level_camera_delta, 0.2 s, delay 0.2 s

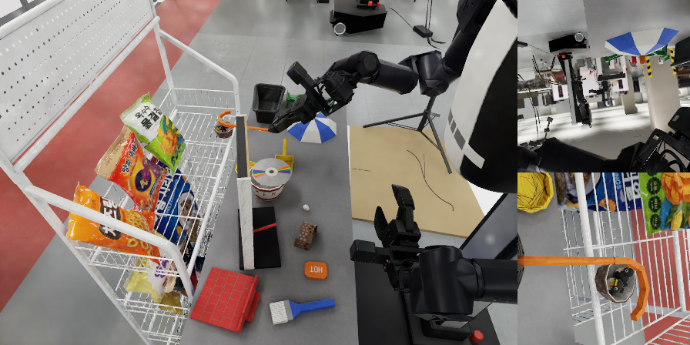R 37 652 839, -70 69 20, 29 1 96, 8. L 331 656 568, 3 2 100, 15 -99 1, 94. Camera 763, -1 71 70, 100 1 0

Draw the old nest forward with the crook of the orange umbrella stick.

R553505506500496501492
